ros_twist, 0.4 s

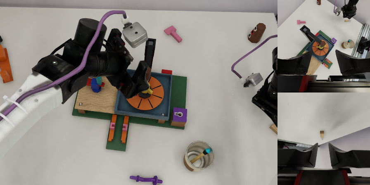R 300 -452 61, -19 -19 -96, 65 -76 2, 42. L 361 -2 222, 37 -78 -51, -84 -51 17, 91. Camera -12 22 863, 44 -4 -90, -1 -100 4

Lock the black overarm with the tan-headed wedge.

right_twist: {linear: {x: -0.015, y: 0.006, z: -0.053}, angular: {x: 0.05, y: 0.00, z: 0.02}}
right_gripper: {position: 0.040}
left_twist: {linear: {x: 0.000, y: 0.000, z: 0.000}, angular: {x: 0.00, y: 0.00, z: 0.00}}
left_gripper: {position: 0.091}
